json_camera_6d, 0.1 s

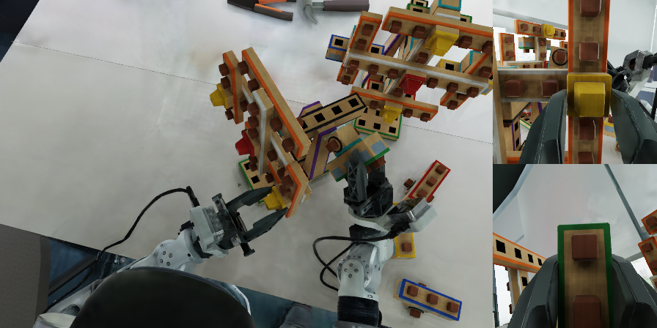R 163 -18 501, -23 -86 -45, 75 -45 49, 32. L 40 53 516, 84 -51 -17, 43 83 -34, 31. Camera 687, 0 -38 -92
{"right": {"position": [0.163, -0.018, 0.501], "rotation": [0.624, 0.228, -0.748, 0.747, -0.454, 0.485], "gripper": 0.032}, "left": {"position": [0.040, 0.053, 0.516], "rotation": [-0.316, -0.217, -0.924, 0.432, 0.834, -0.344], "gripper": 0.031}}

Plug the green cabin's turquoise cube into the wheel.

{"right": {"position": [0.150, -0.014, 0.497], "rotation": [0.635, 0.223, -0.740, 0.731, -0.483, 0.482], "gripper": 0.000}, "left": {"position": [0.041, 0.053, 0.516], "rotation": [-0.315, -0.217, -0.924, 0.432, 0.834, -0.344], "gripper": 0.000}}
